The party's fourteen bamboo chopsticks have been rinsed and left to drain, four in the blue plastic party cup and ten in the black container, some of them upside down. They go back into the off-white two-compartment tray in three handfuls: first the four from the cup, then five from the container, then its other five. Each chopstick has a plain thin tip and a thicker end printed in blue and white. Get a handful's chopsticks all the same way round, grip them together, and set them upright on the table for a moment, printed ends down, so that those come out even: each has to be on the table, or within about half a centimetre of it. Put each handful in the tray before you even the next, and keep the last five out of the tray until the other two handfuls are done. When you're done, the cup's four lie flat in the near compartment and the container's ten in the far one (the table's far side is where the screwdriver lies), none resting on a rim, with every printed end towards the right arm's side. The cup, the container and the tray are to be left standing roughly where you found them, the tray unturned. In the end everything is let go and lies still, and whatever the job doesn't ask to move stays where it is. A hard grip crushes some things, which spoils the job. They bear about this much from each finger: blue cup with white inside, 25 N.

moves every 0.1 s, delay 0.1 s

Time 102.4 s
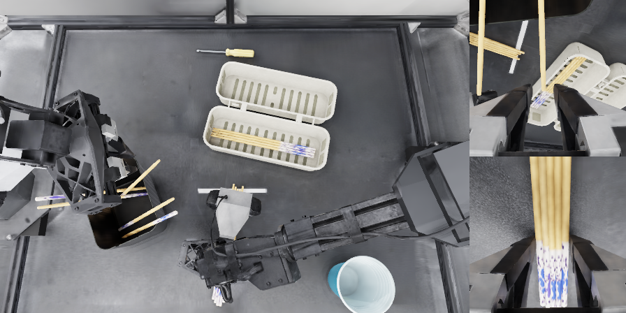C574 R495667248499600500598501482025 L461616285532594511470499595016

R499503504500501500495
R500504503500500500495
R499494500500500501505
R498485499500499502500
R499472500508496503500
R499461500515492505500
R498450499528486508500
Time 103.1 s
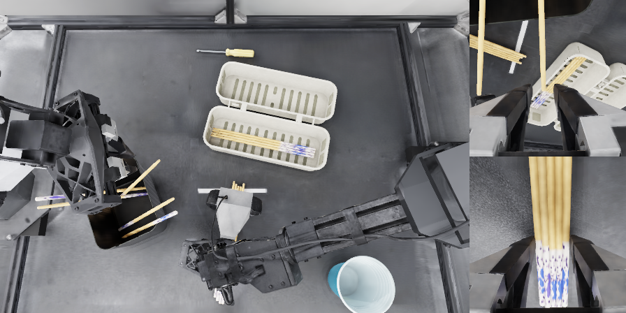C574 R496665249500600506599501485026 L461616285532594511470499595016

R497447500538482510500
R500453503547480511500
R503459505551480510500
R502462507552481511500
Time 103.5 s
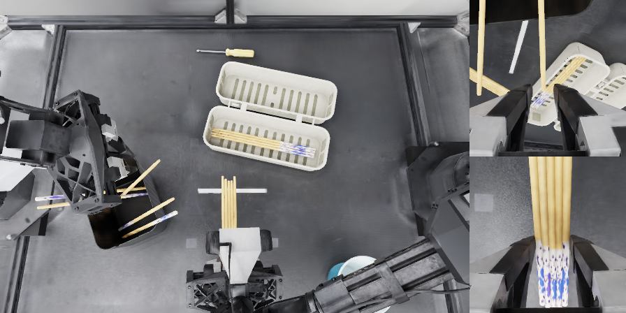C574 R498652250486586549599511509026 L461616285532594511470499595016

R502468508553482511500
R500473508553483512500
R499478506552483513500
R498489503543486511508
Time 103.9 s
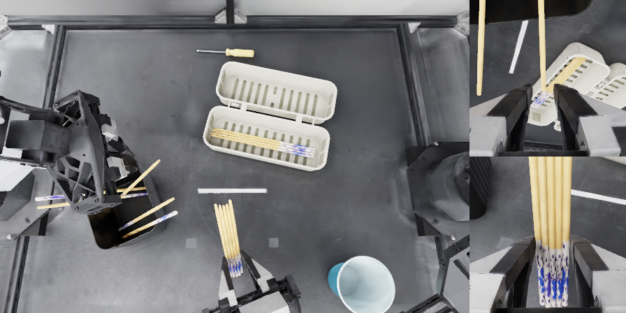C574 R499642251462539584592508537026 L461616285532594511470499595016

R498497502535488509500
R498506501521493506500
R497511499510496504500
R497512501504499502500
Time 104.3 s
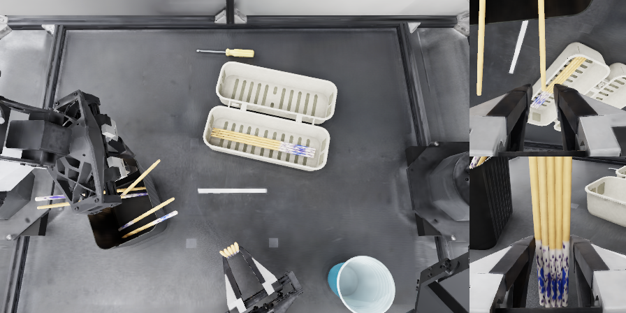C574 R498643252450503586587500550026 L461616285532594511470499595016

R498513503
R498511503
R498512503
R498511503
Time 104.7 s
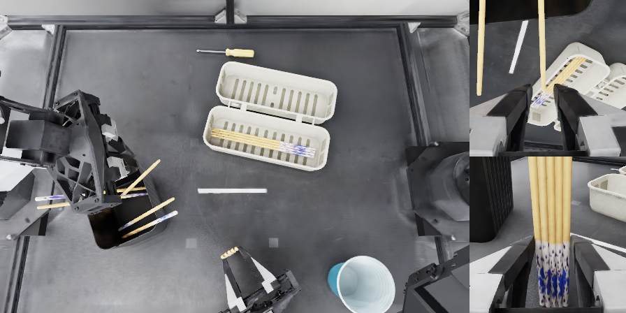C574 R498647252449500586586500551027 L461616285532594511470499595016

R499510503
R499509504
R499508504
R499508504
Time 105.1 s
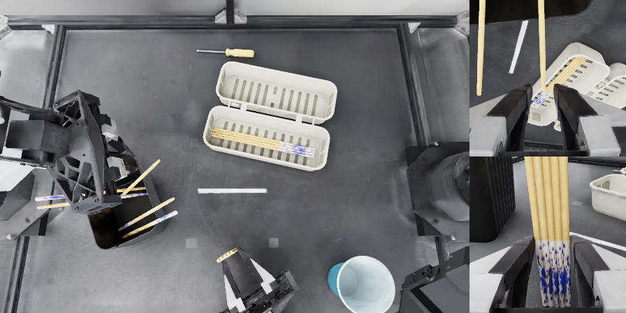C574 R498648252449499586586500551027 L461616285532594511470499595016

R500509504
R500508504
R500508505
R500508505
R500508504
R500508504499501499504 L505513503500499501500
R500508505499501499490 L509527506500497502500
R501499505499501499504 L512537507500497502500
R502490506498502499500 L513540509500497501500
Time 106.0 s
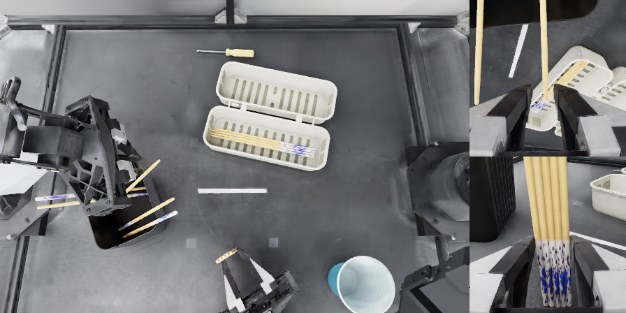C574 R498648251449498586586501551026 L463621285531594511469499595016

R504478516494504490500 L509530507
R507466525491506482500 L505521505
R511461544484507471500 L502510504
R515464558478508463500 L500505503
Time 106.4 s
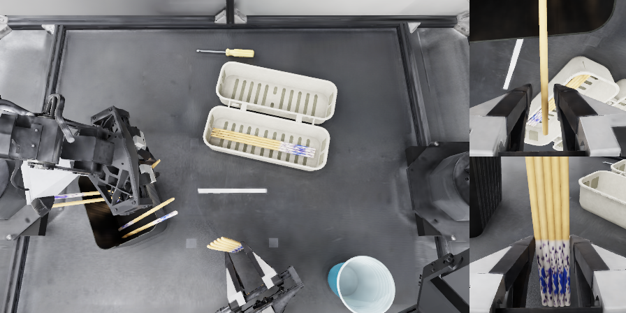C574 R500643256453514587586488549026 L466630286531595512468499595016

R520473571473506459500 L499499502500499499484
R524480578470503459500 L499496501500500498484
R528488580468499463500 L499495500500500498495
R530493580467497468500 L499496500
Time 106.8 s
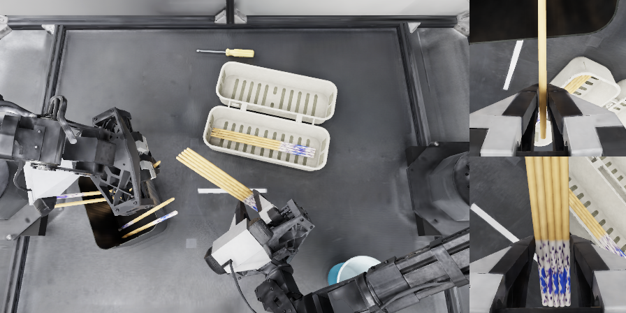C574 R507635283480565574569457557026 L466631286531594512468499595003

R532499579467494474500 L499492501501499497500
R533503577467492478500 L498488501501499496500
R531507576468490485500 L507468504502499494498
R529509575469488490500 L516452507502499493498
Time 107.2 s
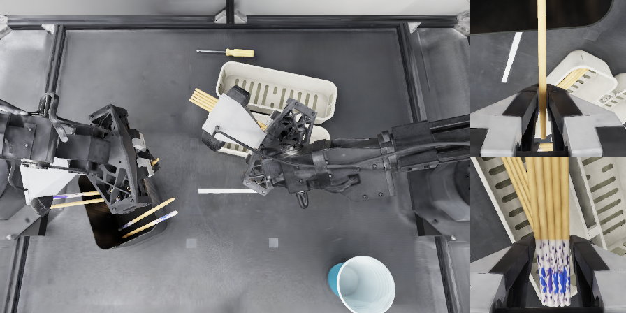C574 R517636307497589545548462579026 L467628287534593513467499594003

R528519570470487495500 L530437511501499495498
R528527565470487498500 L539432515501500498498
R520525548477491501500 L540434518497496500498
R512518535484494504500 L538436517494493500498
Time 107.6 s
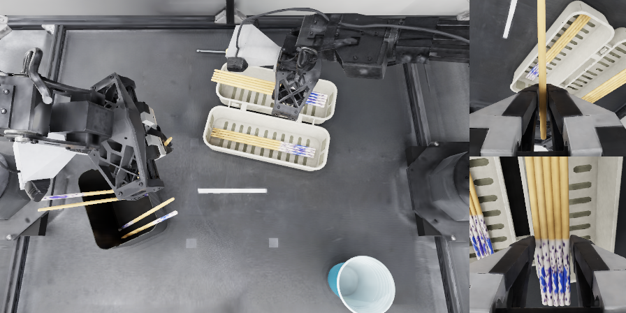C574 R528644331502599510528489595026 L477608290537592514467499594003

R502508516492497504500 L531460507482483503499
R497502508497500503500 L526483498471475506499
R495500504 L523519486464469513499
R496499503 L522543479461467518499
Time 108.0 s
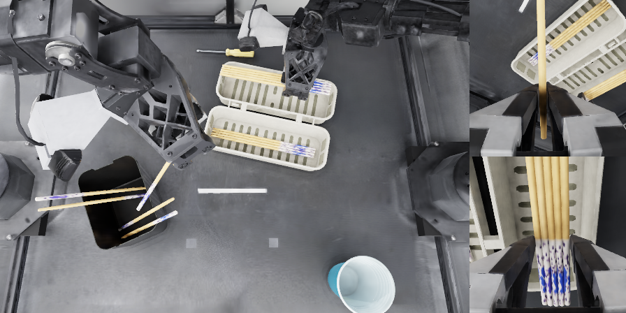C574 R531647337500600500525500597026 L488599290529596499446517582003

R496499503 L517564477466471521499
R496499504 L513573480473475523499
R497499503 L508579485480479524499
R499499502 L504580488483481523499
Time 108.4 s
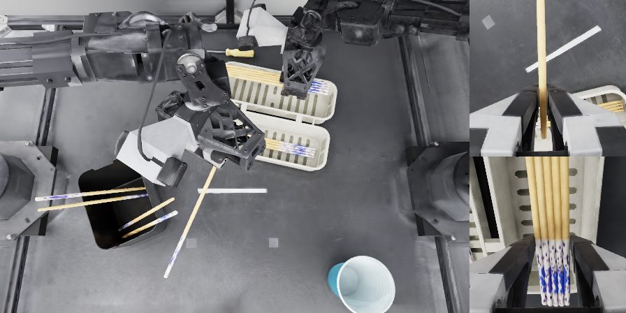C574 R530647337499600500525500597026 L494623283507595470416522549003

L501579492486482521499
L500578495487482520499
L501563495490485514499
L502550494492488509499
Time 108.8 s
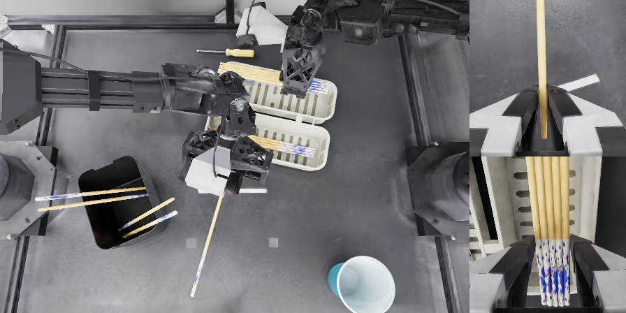C574 R530647338499600500525500597026 L494653279490589455404504528003

L503529496496493504499
L502517498498496501499
L501504500
L501498500
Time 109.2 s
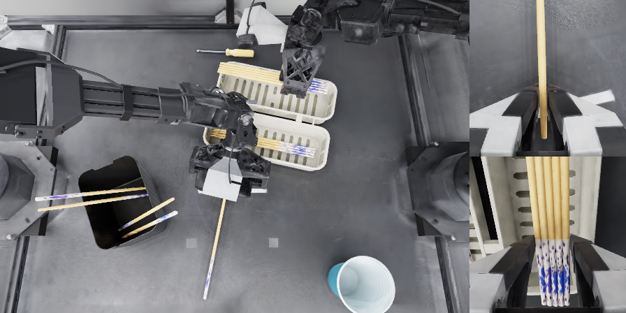C574 R530647338499600500525500597026 L494666278488586451402498521003

L501494500
L501493500
L501493500
L501493500
L501493501
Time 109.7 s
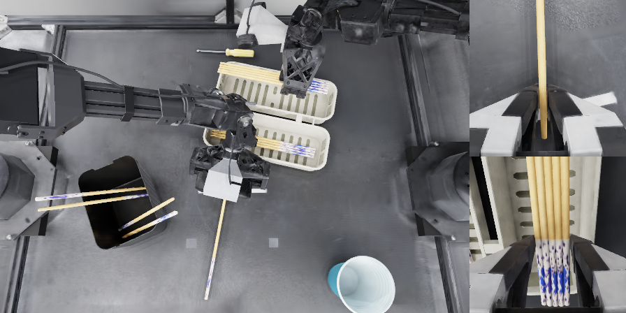C574 R530647338499600500525500597026 L494666278488586450402498520003

L501494502
L501494501
L501494501
L501495500
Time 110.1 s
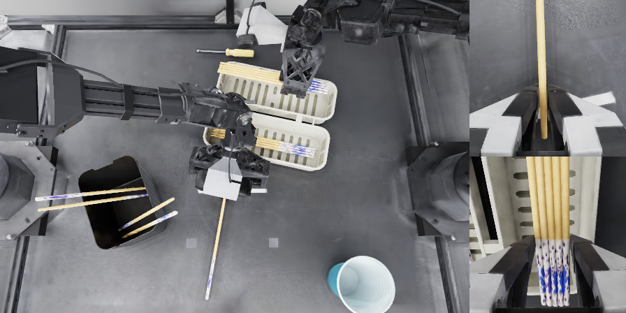C574 R530647338499600500525500597026 L494666278488586450402498520003

L501497501
hold
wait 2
R503506498499499499500 L500502500
R506511496 L500505499
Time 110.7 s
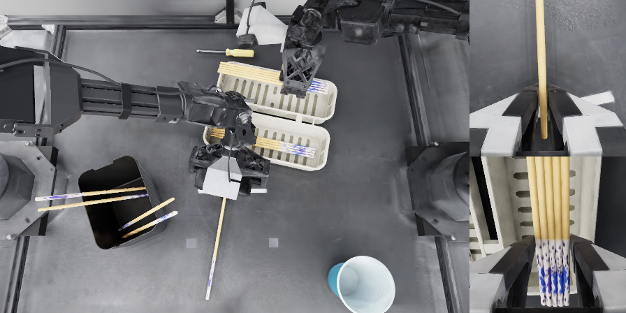C574 R530647338499600500525500597026 L494665278489586449402499520003

R509522495 L501505500500500500516
R511529494499499498500 L500505500500500500516
R509535495 L500504500500500500511
R507537496 L500504500
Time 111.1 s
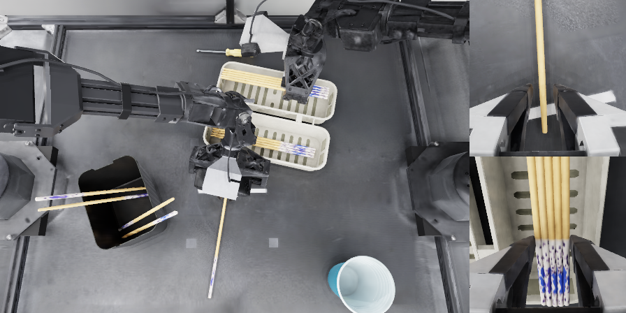C574 R531653337499600500524500597026 L495665278489586450402499520016

R506534496 L501493500
R505530497 L502483501500499500500
R505522497 L500470501500489505500
R505516497 L500462502500479510500
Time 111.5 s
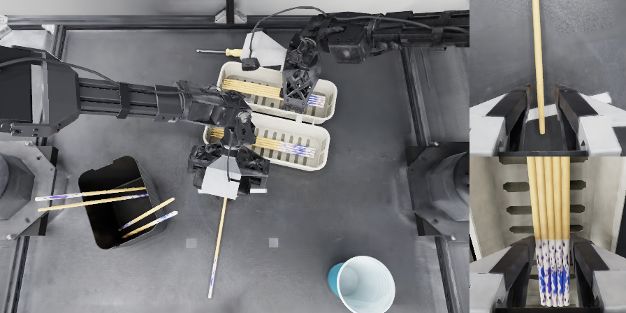C574 R532663337499600500523500597026 L494663278489585449402498518017

R505510497 L496461502500466519500
R504507497 L492464502499456526500
R502504498499500500500 L487467502498451531500
R501502499 L485470502497450533500
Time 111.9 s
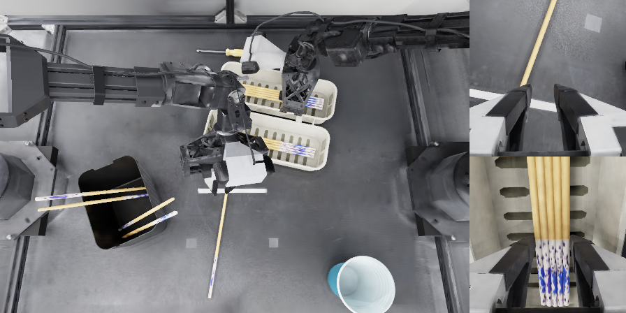C574 R532665337499600500523500597026 L492650278491583445408472473017

R501502499500500500514 L483471502497451535500
R501502499500500500507 L483471502497451536500
R501502499 L482472502497452536500
R502502498 L482473502497452536500
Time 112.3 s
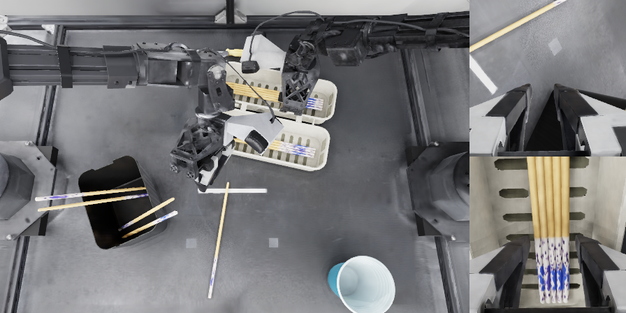C574 R532665337498600500523500597035 L486639279493578438464440429017

R502502498 L481475501497453537500
R502502498 L481476501497453538500
R501491499 L481478501496453538500
R501480499500500501500 L482479501496453538500
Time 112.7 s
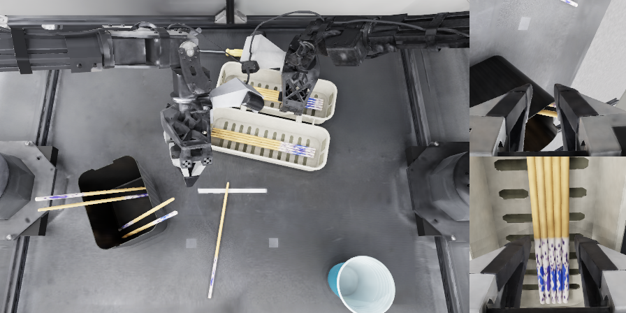C574 R532665337498600500523500597034 L480630280497574432541439432017

R499461497501502501500 L483480501496454539500
R496447495502504502500 L483482500495454540500
R501443479503517501523 L484485499494454540500
R505445463504528501523 L485488498494454540500
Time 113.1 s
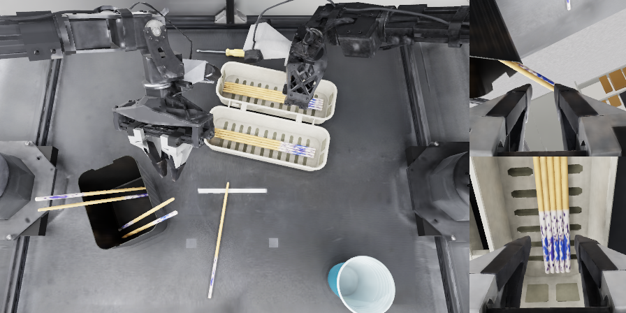C574 R533654336499600500530500595038 L474622280503570429594473477017

R509453441504538500514 L488491498493454540500
R514463427503543499500 L491494498493454540500
R517472418501544499500 L496501499492456539500
R519479416501543500500 L499507500492457538500
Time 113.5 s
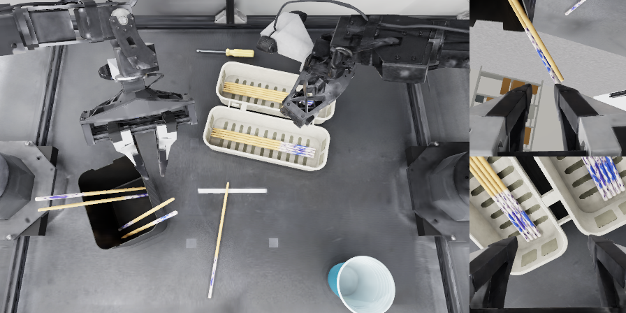C574 R536638316500600503574498567055 L469617279511568428591523535017

R521485416500541500500 L501509501493467530500
R521488416500539501500 L502508502495476522500
R520491420499538501500 L501506501497488512500
R518493423498536501500 L501506501499495505500
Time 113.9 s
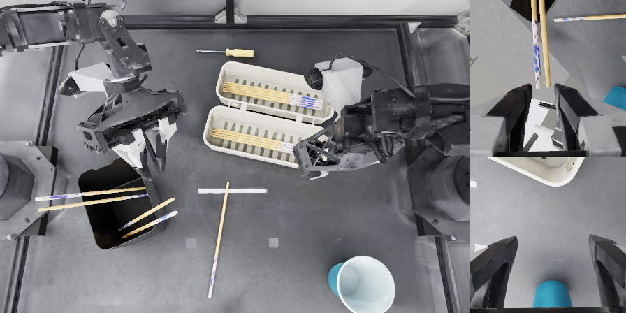C574 R543632286501600502599499517055 L469618279516568429560551562017

R515496441498527501500 L501506500499498503500
R513498457499518500500 L502505501499498503500
R508499479500509500500 L501506500499499503500
R505501492 L501506500
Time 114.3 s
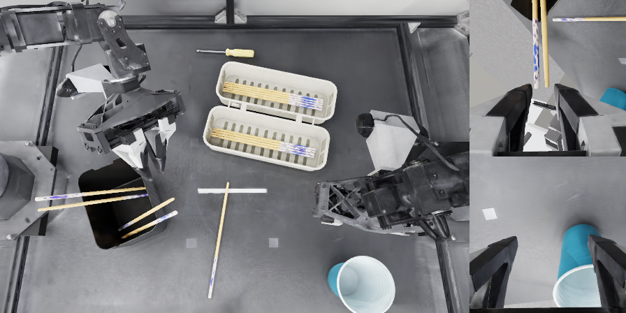C574 R547629266499600499599501483055 L469618279517568429557552563017

R503502498 L501505501
R503503499 L501505501
R502502499 L501503500
R501502500 L501502501
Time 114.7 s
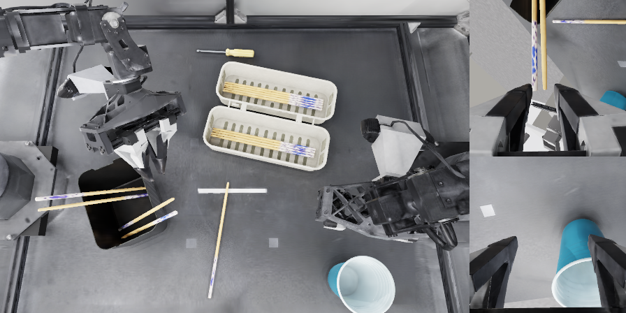C574 R547629265498600499598501482055 L469619279516568428556554563017

R501502500
R501502500
hold
hold
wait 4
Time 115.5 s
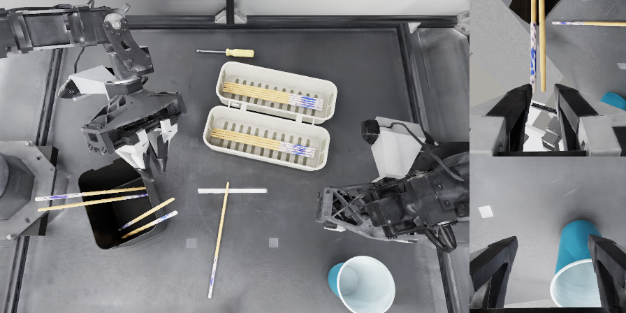C574 R548630264499600500598501482055 L469619280515568428556554563017

L503510490500500501500
L506520480500499502500
L507528469
L506530463
L503523471
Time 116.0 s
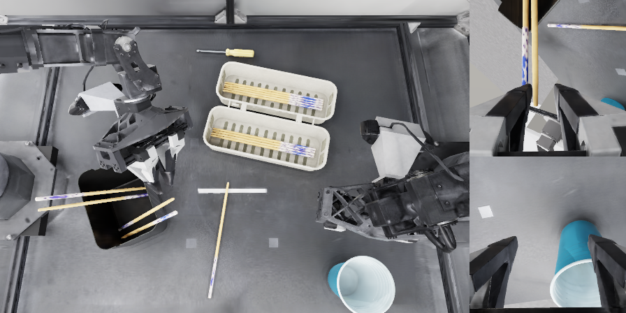C574 R548630264499600500598501482055 L472626274516569429554554565017

L501515480
L499508489
L497505494
L497500496499501499483
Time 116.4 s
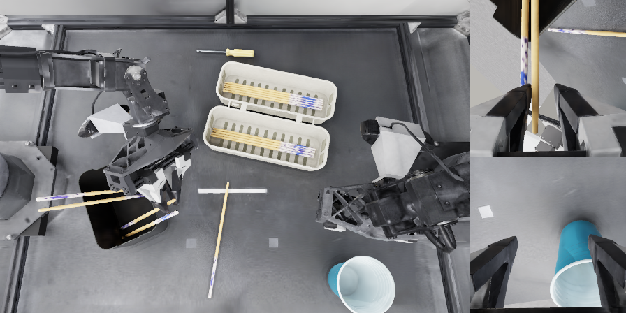C574 R548630264499600500598501482055 L473630269516569429553554565017

L497496498500500498483
L497497498500500499494
L497498498
L497493498500501498500
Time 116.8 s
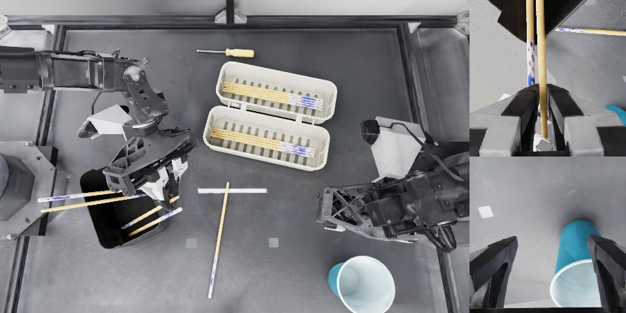C574 R548630264499600500598501482055 L473630269517568429554554565004

L496488498501501496500
L505469498501501494497
L514453499502501493497
L529440503501502495497
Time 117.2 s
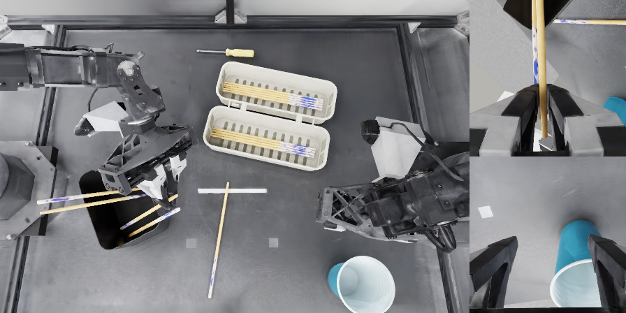C574 R548630264499600500598501482055 L475625269519568430555552565004

L538435505500502498497
L542432506
L543431506
L538435505502507494497
